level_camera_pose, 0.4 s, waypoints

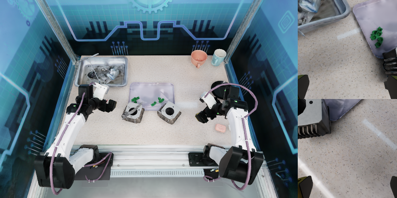R 285 814 403, -41 82 39, 70 1 71, 92. L -243 794 457, 27 73 62, 92 0 -40, 92. Camera 960, -1 86 50, 100 1 0
R571704351459582539570501571092 L439698364527573562592500460092

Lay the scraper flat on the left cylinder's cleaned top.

R571703351460583539570500571093 L439695364530572563591500458093
